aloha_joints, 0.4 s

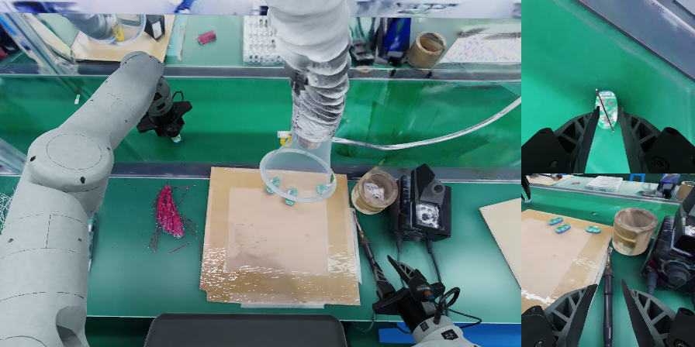R joints -152 -99 128 -130 0 7 50, 186 -284 80, 76 23 -61, 29 -96 0, 37. L joints 17 -73 28 -26 8 -42 -48, 542 246 -6, 1 0 -100, -53 85 0, 26. Camera 110 -11 840, 35 1 -94, 2 -100 0
[0.302, -1.281, 0.492, -0.462, 0.138, -0.734, -0.836, 0.31, -2.649, -1.720, 2.228, -2.261, 0.000, 0.121, 0.875, 0.44]

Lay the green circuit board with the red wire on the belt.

[0.325, -1.293, 0.486, -0.408, 0.108, -0.741, -0.846, 0.23, -2.649, -1.720, 2.228, -2.261, 0.000, 0.121, 0.875, 0.46]
